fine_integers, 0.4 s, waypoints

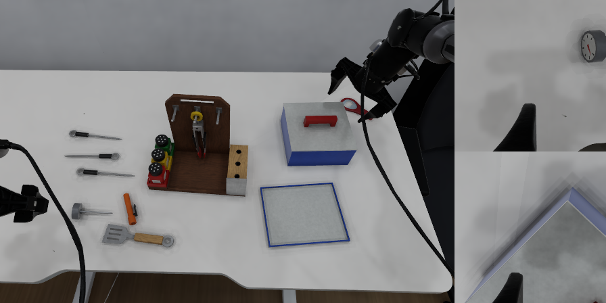R 502 -277 113, 18 15 -97, -71 -66 -23, 87. L 216 348 158, 34 -1 -94, -1 -100 1, 80. Camera 9 -10 634, 56 1 -83, 2 -100 0
50163,-27743,11336,-26842,11725,-1540,8657,21561,34752,15842,30849,-204,5490,7969

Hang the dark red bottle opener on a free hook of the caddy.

51920,-31857,10162,-21729,17873,2,4288,21562,34747,15840,30836,-193,5482,7990
